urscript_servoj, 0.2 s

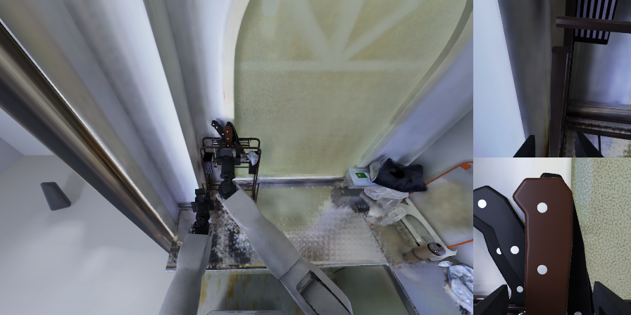R joints -19 3 38 76 3 11 -40, 711 93 448, 94 -2 33, -3 -100 2, 55. L joints -6 5 -6 -87 8 5 -14, 619 230 189, 96 13 -26, 14 -99 0, 26. Torso joints -170. Base. Camera 158 60 938, 69 0 -72, 0 -100 0
servoj([-0.3397, 0.0528, 0.6642, 1.3237, 0.0594, 0.1967, -0.6963]) # right
rq_move(98) # right
servoj([-0.1117, 0.0812, -0.1068, -1.5202, 0.1341, 0.0827, -0.2397]) # left
rq_move(182) # left
set_torso([-0.170])
set_base([0.000, 0.000, 0.0000])

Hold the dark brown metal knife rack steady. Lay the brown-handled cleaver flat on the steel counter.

servoj([-0.3605, 0.0554, 0.6679, 1.3060, 0.0374, 0.2036, -0.7000]) # right
servoj([-0.1015, 0.0812, -0.1068, -1.5095, 0.1341, 0.0827, -0.2397]) # left
